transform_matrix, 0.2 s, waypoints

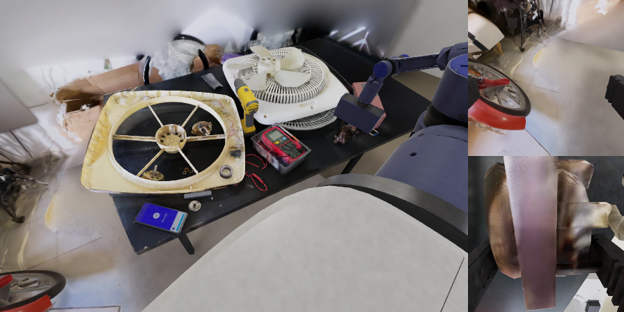R 170 -817 65, 0 0 -100, -100 -3 0, 52. L 592 417 54, 83 -2 -56, 0 -100 3, 82. Base. Head -43 53. Camera 23 -54 739, 44 -41 -80, -68 -73 0
right matrix: 0.033 -0.999 0.001 0.170 -0.999 -0.033 -0.001 -0.817 0.001 -0.001 -1.000 0.065; gripper: 0.052
left matrix: 0.560 -0.004 0.828 0.592 0.022 -1.000 -0.019 0.417 0.828 0.029 -0.560 0.054; gripper: 0.082
base: 0.000 0.000 0.000
head: -0.751 0.925

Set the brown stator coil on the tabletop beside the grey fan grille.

right matrix: 0.039 -0.999 0.002 0.170 -0.999 -0.039 -0.001 -0.817 0.001 -0.002 -1.000 0.063; gripper: 0.074
left matrix: 0.560 -0.002 0.829 0.592 0.023 -1.000 -0.018 0.417 0.828 0.029 -0.559 0.054
head: -0.749 0.923
